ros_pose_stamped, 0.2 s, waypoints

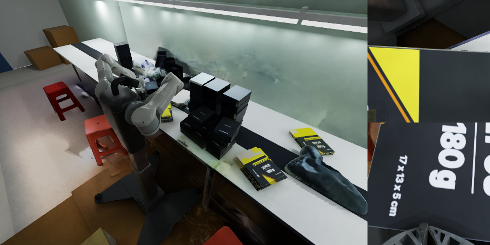R 240 197 48, 14 46 -88, 95 -30 0, 0. L 306 341 57, -14 -32 -94, 39 85 -35, 80. Camera -295 -755 974, 52 52 -67, 69 -72 -1
right_pose: {position: {x: 0.2402, y: 0.1969, z: 0.0477}, orientation: {x: -0.783, y: -0.571, z: -0.200, w: 0.148}}
right_gripper: {position: 0.0000}
left_pose: {position: {x: 0.3059, y: 0.3415, z: 0.0568}, orientation: {x: -0.209, y: -0.961, z: 0.175, w: 0.037}}
left_gripper: {position: 0.0796}

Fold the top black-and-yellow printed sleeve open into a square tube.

right_pose: {position: {x: 0.2508, y: 0.2049, z: 0.0589}, orientation: {x: -0.784, y: -0.568, z: -0.200, w: 0.148}}
left_pose: {position: {x: 0.3057, y: 0.3383, z: 0.0587}, orientation: {x: -0.190, y: -0.963, z: 0.189, w: 0.037}}
